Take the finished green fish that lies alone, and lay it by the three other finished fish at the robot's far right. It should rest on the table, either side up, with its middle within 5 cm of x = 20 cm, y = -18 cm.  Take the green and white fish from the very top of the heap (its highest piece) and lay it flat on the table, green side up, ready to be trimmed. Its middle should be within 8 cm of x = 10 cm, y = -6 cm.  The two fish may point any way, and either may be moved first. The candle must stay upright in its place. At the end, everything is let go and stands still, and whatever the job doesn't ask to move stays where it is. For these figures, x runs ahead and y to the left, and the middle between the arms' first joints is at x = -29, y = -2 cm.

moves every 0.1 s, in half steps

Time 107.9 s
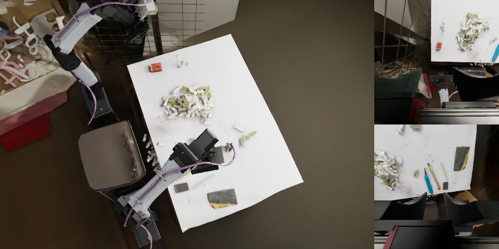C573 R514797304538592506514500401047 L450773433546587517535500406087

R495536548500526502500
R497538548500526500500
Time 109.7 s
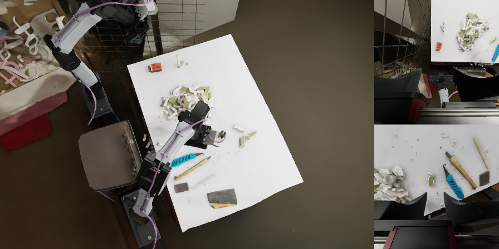C573 R508832332527595487474494404047 L450773433546587517535500406087

R508516522506516498500
R506510516504512498500
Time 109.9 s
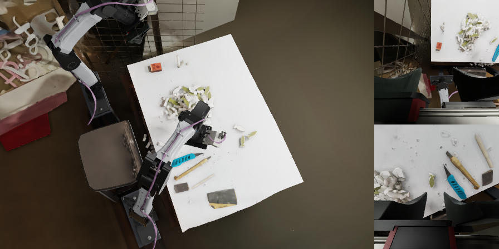C573 R508834333526596486470494405047 L450773433546587517535500406087

R508512516504510498500
R508510514506508498500
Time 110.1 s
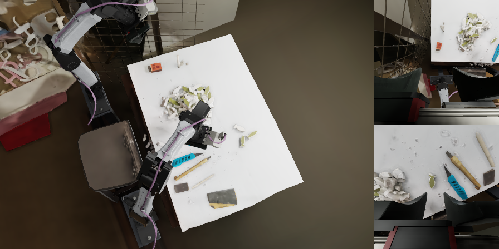C573 R508835333526596486469495405047 L450773433546587517535500406087

R508514512504506498500
R506518508502506500500
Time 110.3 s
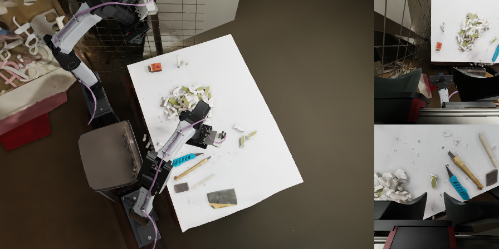C573 R509835334527596487468496405047 L450773433546587517535500406087

R504522504
R502518502
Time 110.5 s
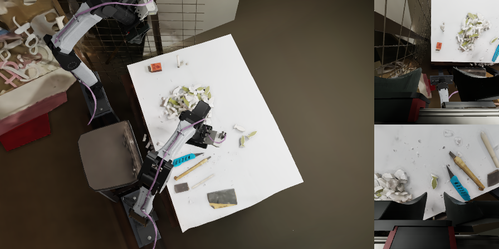C573 R509836335527596487468496405047 L450773433546587517535500406087

R500514502
R500510502
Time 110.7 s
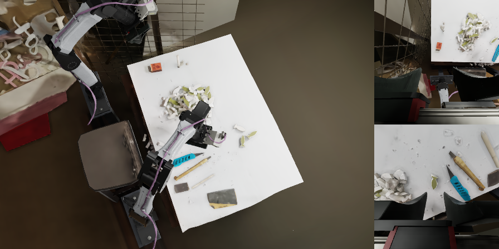C573 R509836334526596487468496405047 L450773433546587517535500406087

R500510502
R500510502
R500510502
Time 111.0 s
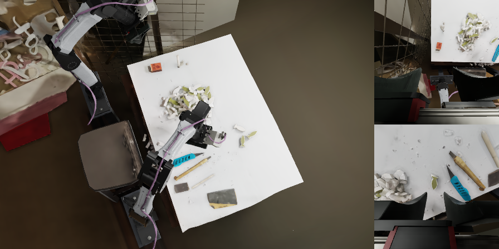C573 R509837335526596487468496405047 L450773433546587517535500406087

R500508500
R500506500
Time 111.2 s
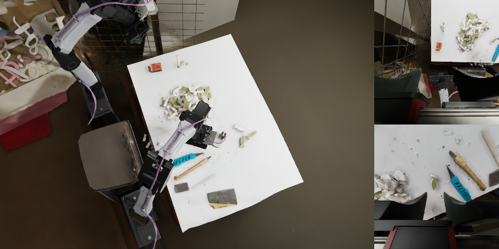C573 R509837335526596487467496406047 L450773433546587517535500406087

hold
hold
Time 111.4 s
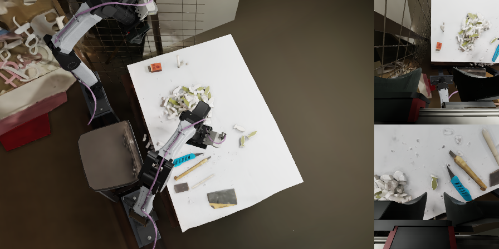C573 R509837335526596487466496406047 L450773433546587517535500406087

hold
R504512500
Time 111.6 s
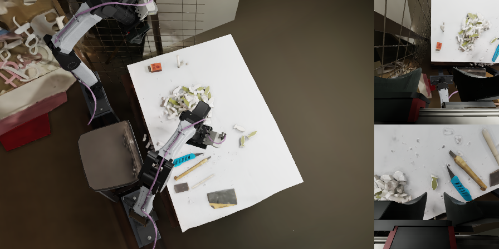C573 R509838335526596487466497406047 L450773433546587517535500406087

R506524502
R506534500500502500500
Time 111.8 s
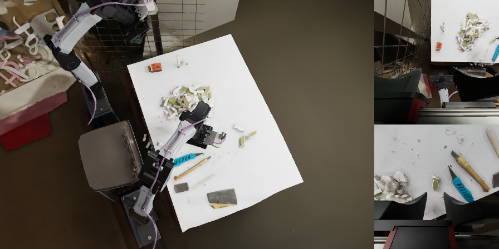C573 R509840336527596488466497406047 L450773433546587517535500406087

R506536498
R506528496
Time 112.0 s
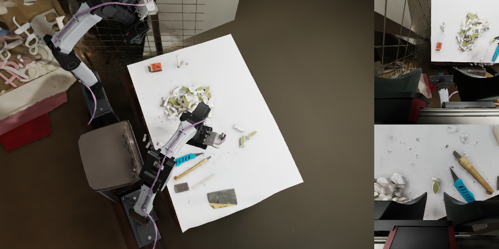C573 R509843336527596488466497406047 L450773433546587517535500406087

R504522496
R504518496
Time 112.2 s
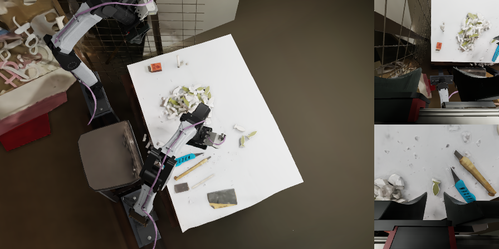C573 R509845336527596488466497406047 L450773433546587517535500406087

R504518496
R506514496
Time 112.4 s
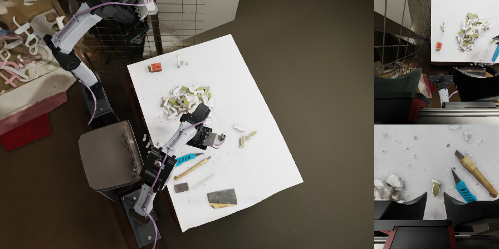C573 R509847336526596488466497406047 L450773433546587517535500406087

R506512496
R504512496
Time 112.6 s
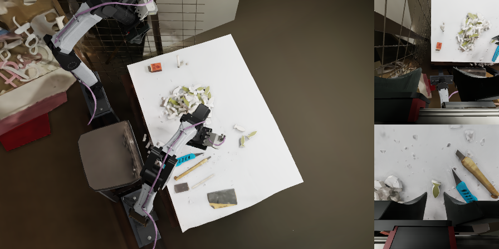C573 R509848336526596488466497406047 L450773433546587517535500406087

R504512496
R504512494
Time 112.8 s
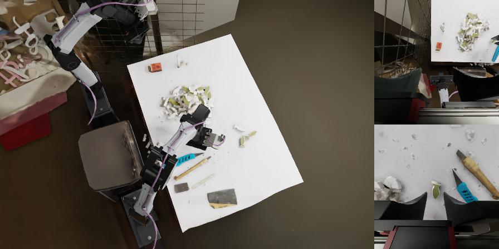C573 R509849336526596488466497406047 L450773433546587517535500406087

R504506496
R506502496
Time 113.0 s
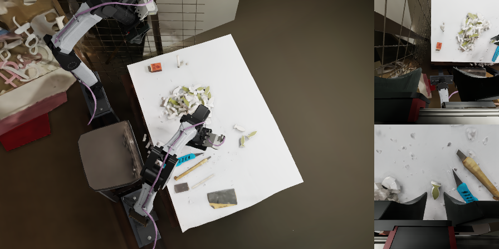C573 R509849336526596487466497406047 L450773433546587517535500406087

R506500496
R506500496
R506500496
R506500496
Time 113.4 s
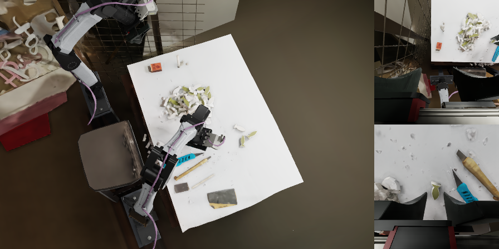C573 R509849335526596487466497406047 L450773433546587517535500406087

R504498498
R504500498
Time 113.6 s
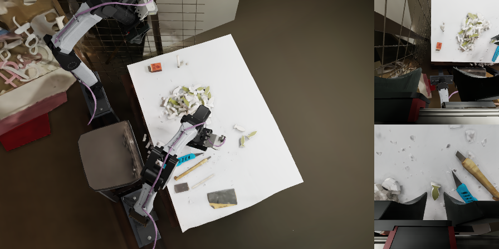C573 R510849335526596487465497406047 L450773433546587517535500406087

R502500500
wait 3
R500498500500500500462
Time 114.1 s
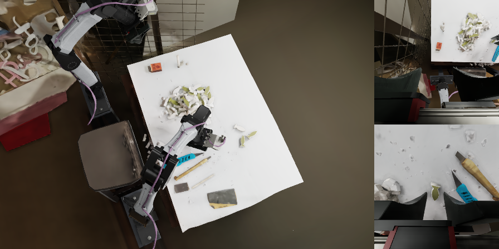C573 R510849335526596487465497406038 L450773433546587517535500406087

R500498500500500500462
R500498500500500500479
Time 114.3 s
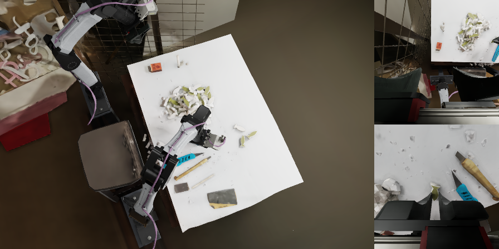C573 R510849335526596487465497406016 L450773433546587517535500406087

R500498500500500500493
R500498500500500500493
R500498500500500500493
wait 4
R500490502
R500480500
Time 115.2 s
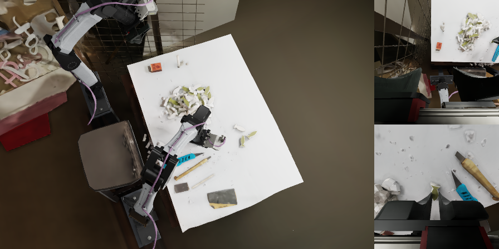C573 R510849335526596486465496406016 L450773433546587517535500406087

R502468504
R506456510
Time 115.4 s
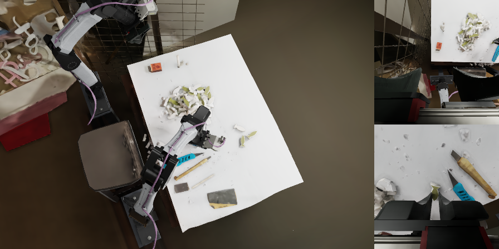C573 R509849333524596484465493406016 L450773433546587517535500406087

R520438516508494496490
R530426519510488494490
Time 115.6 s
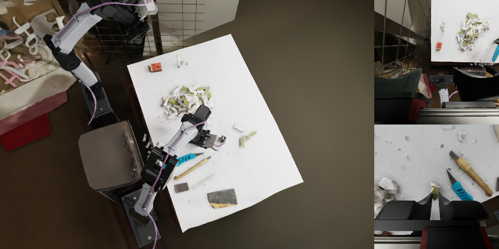C573 R509846333524596484466492406016 L450773433546587517535500406087

R544434517510474494490
R552444517510460494490
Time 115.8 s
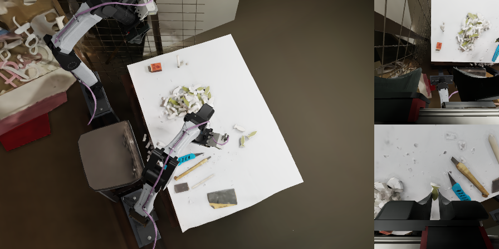C573 R513844333525596486470493405016 L450773433546587517535500406087

R558456513508450496490
R562464513508444496490
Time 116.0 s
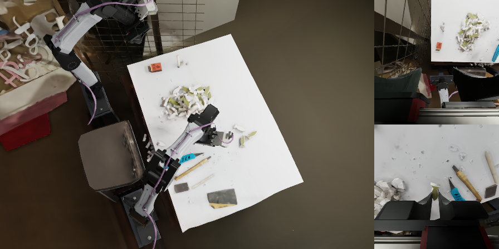C573 R516842333525596488477494403016 L450773433546587517535500406087

R564472513506440496490
R560482511504438498490
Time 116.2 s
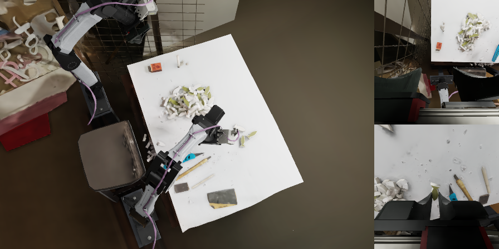C573 R523840334528596495493496400016 L450773433546587517535500406087

R558488511502436498490
R558492511500436500490
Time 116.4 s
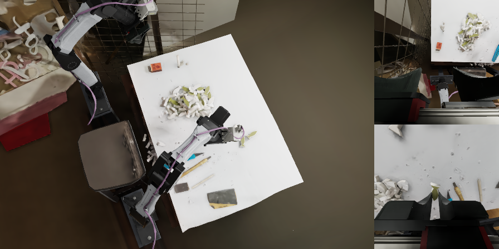C573 R528840333527596498506496400016 L450773433546587517535500406087

R560490511502436498490
R560488513504436498490
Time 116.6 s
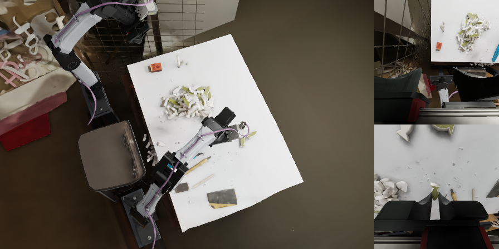C573 R532840333527596502520496402016 L450773433546587517535500406087

R562488513504436498490
R564490515504436498490
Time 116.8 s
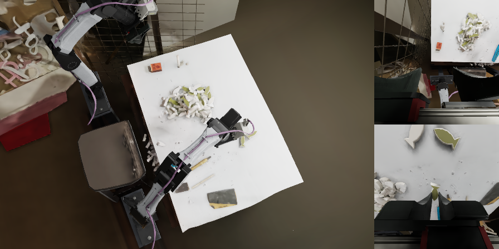C573 R538840334526596506533497406016 L450773433546587517535500406087

R558496513504436498490
R550500511502436498490
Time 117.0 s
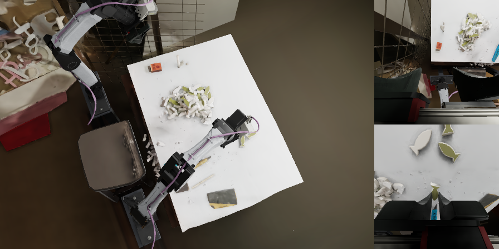C573 R543841334525596510546497411016 L450773433546587517535500406087

R540510511502446498490
R532516513504458498490
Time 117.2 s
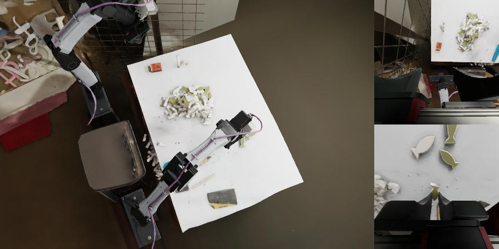C573 R546843334523597511556496417016 L450773433546587517535500406087

R524516514504468500490
R520512516506478498490
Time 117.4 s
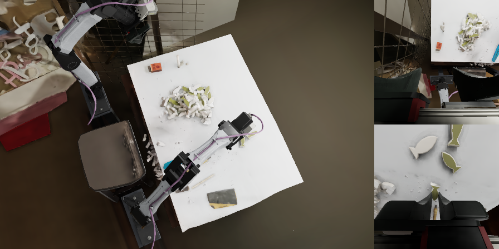C573 R547846333521597512561497421016 L450773433546587517535500406087

R514506518508486496490
R510504518508490496490
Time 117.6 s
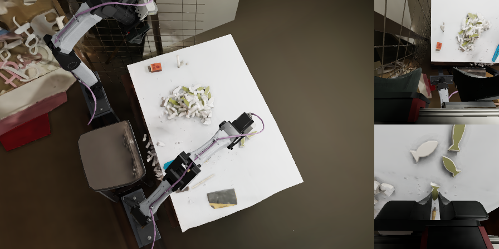C573 R549846335522596514563497423016 L450773433546587517535500406087

R504510512504492500490
R500512508502494502490
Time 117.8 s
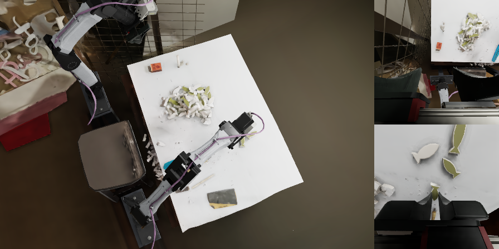C573 R549846335522596515564497423016 L450773433546587517535500406087

R498516506
R500518508
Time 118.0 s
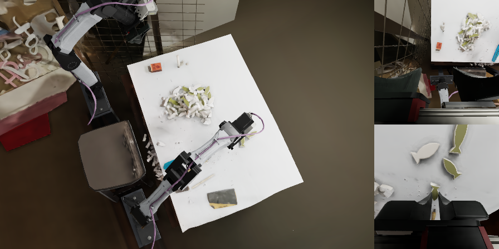C573 R549847335522596515564497423016 L450773433546587517535500406087

R500514506
R496514504
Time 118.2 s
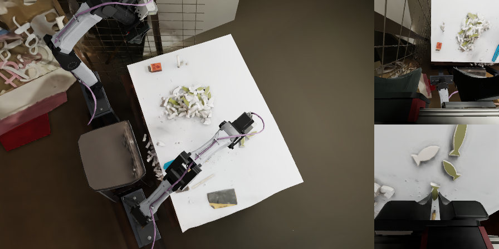C573 R550847336523596516564497423016 L450773433546587517535500406087

R494514502
R494514502
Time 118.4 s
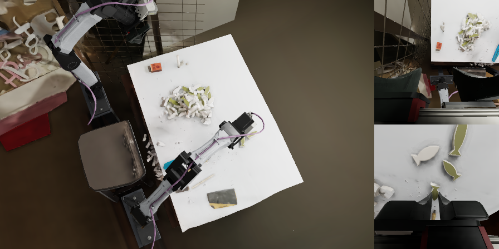C573 R549847336523596516564497423016 L450773433546587517535500406087

R494512502
R494512502
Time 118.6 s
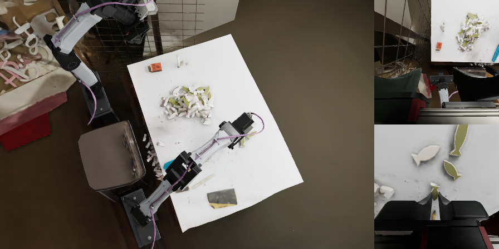C573 R549848336523596516564497424016 L450773433546587517535500406087

R494510502
R496506502
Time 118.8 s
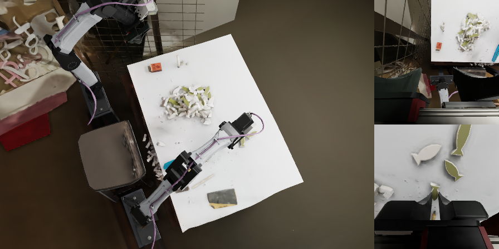C573 R549849336522596516565498424016 L450773433546587517535500406087

R498504500
hold
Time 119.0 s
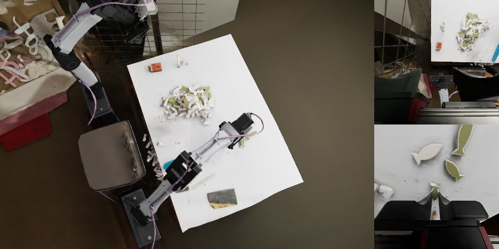C573 R549849336521596516565498424016 L450773433546587517535500406087

hold
hold
hold
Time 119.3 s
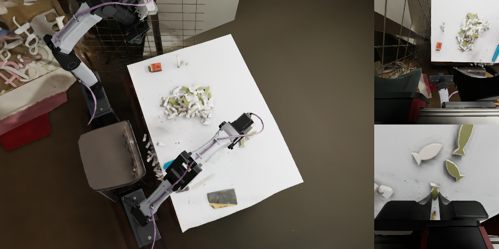C573 R549849336521596516565498424016 L450773433546587517535500406087

R500500500500500500528 L508506492500506500460
R500500500500500500528 L516512486500510500460
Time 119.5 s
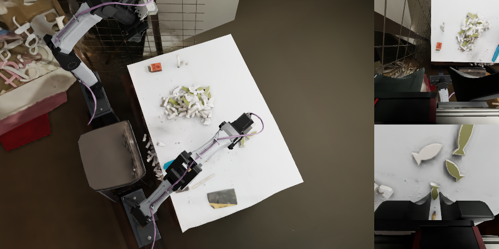C573 R549849336521596516565498424032 L450773433546587517535500406059

R500488498500500500521 L531528469500522500475
R498478498 L545538455500532500500
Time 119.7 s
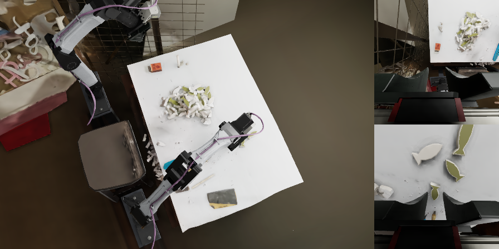C573 R548849336521596516566498424043 L454776431546588514530500405046

R498476498 L533530459500528500500
R500450498 L535526455500532500500
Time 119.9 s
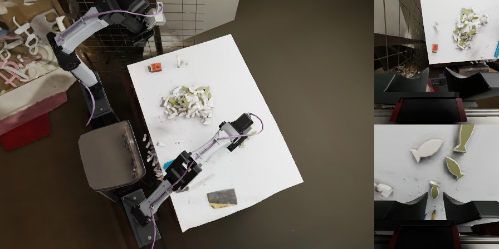C573 R547850334519597515566498425043 L457779427546588511523500403045

R500426496 L543530451502536498500
R506416502506500492500 L539528453500536498500
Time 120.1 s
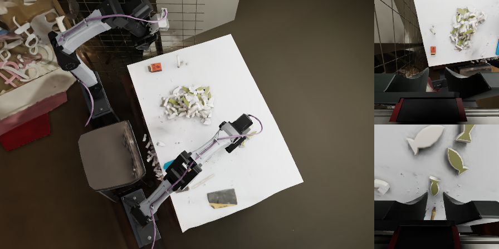C573 R545849333516598512566498425043 L461782424547588507515500401045

R512392498512504486500 L539534451498536500500
R506372486514506482500 L547538449500538500500
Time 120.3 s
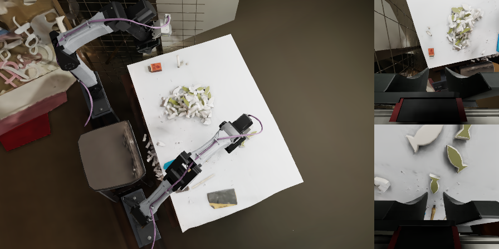C573 R545846332516598512565498424043 L464784421548587504507501400045

R506368484516506482500 L543538451498536500500
R495374468514508482500 L539542453498536502500
